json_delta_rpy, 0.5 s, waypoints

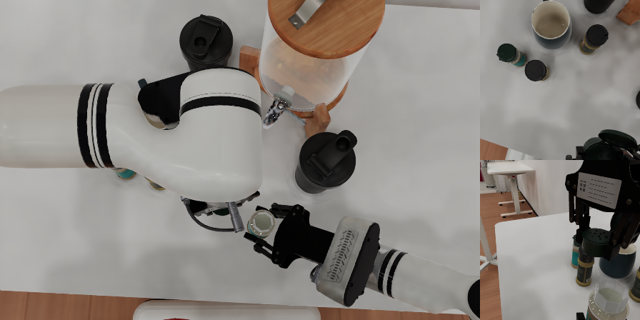R 229 -49 147, 34 74 -57, 91 -42 1, 37. L 252 8 221, -2 0 -100, 28 -96 -1, 36. Camera 154 3 865, 24 -3 -97, -1 -100 3

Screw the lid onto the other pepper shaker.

{"right": {"position": {"x": 25.2, "y": 56.1, "z": 0.8}, "rotation": {"roll": 0.1, "pitch": 0.0, "yaw": -0.1}, "grip": 0.00}, "left": {"position": {"x": 4.3, "y": -3.4, "z": 12.0}, "rotation": {"roll": -0.1, "pitch": -0.5, "yaw": 0.1}, "grip": 0.00}}
